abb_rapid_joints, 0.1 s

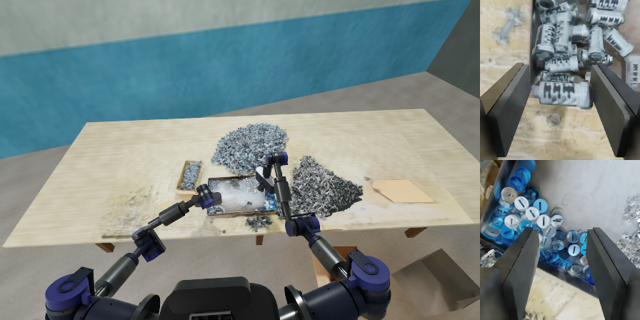R joints 153 -90 -77 -51 -10 112 -116, 634 -230 119, 1 0 -100, 85 53 1, 29. L joints 33 89 -36 -69 -33 98 -69, 578 106 86, 24 0 -97, 8 -100 2, 37. Camera -100 -60 1252, 67 -2 -75, -6 -100 -2
T_ROB_R: MoveAbsJ [153.4,-90.2,-77.1,-50.6,-10.4,112.1,-116.3], vmax, fine, tool0;
T_ROB_R: g_MoveTo 28.5;
T_ROB_L: MoveAbsJ [32.6,88.7,-36.4,-69.5,-33.3,98.4,-69.0], vmax, fine, tool0;
T_ROB_L: g_MoveTo 36.8;

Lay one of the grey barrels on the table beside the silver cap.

T_ROB_R: MoveAbsJ [153.7,-90.3,-77.1,-50.0,-10.3,112.0,-116.7], vmax, fine, tool0;
T_ROB_R: g_MoveTo 27.5;
T_ROB_L: MoveAbsJ [34.7,86.5,-34.2,-76.2,-33.4,102.8,-80.0], vmax, fine, tool0;
T_ROB_L: g_MoveTo 33.8;
